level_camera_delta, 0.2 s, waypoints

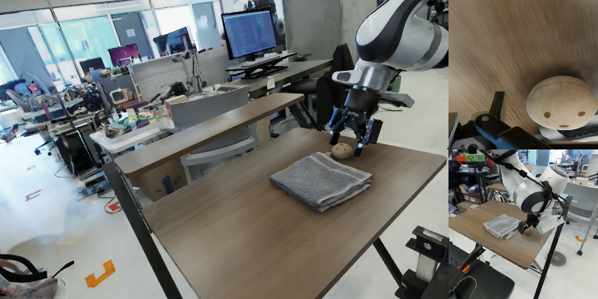R 261 347 622, -41 91 -11, 26 0 -97, 88. Camera 361, -9 40 91, 98 21 0

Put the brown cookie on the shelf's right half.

R500499499500500500461
